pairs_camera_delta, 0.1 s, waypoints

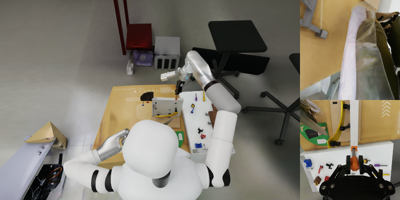R 175 -54 1202, -17 56 81, 6 -82 58, 16. L 48 279 1261, 66 16 73, 68 -54 -49, 70. Camera 1250, -1 -56 -83

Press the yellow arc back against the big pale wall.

R: position x=+1 y=+0 z=+1 rotation rx=+0.2 ry=-0.4 rz=+0.3 grip=-16 | L: position x=+8 y=+3 z=-2 rotation rx=-0.2 ry=+0.0 rz=-1.5
